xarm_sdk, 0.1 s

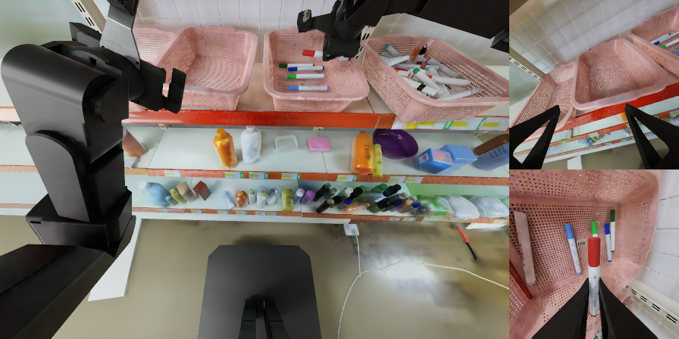R 695 -164 118, 55 2 -84, 83 -12 54, 12. L 529 216 171, 93 0 -37, -15 -91 -39, 99. Base. Camera 218 26 338, 50 0 -87, 1 -100 0
right.set_servo_cartesian([695.0, -163.6, 117.8, 147.0, -4.6, 84.7])
right.set_gripper_position(106)
left.set_servo_cartesian([528.9, 216.0, 171.1, -133.4, -57.4, -51.3])
left.set_gripper_position(842)
base.move(0.0, 0.0, 0.0)

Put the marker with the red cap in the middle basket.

right.set_servo_cartesian([707.8, -145.4, 102.3, 150.0, -3.5, 88.4])
right.set_gripper_position(0)
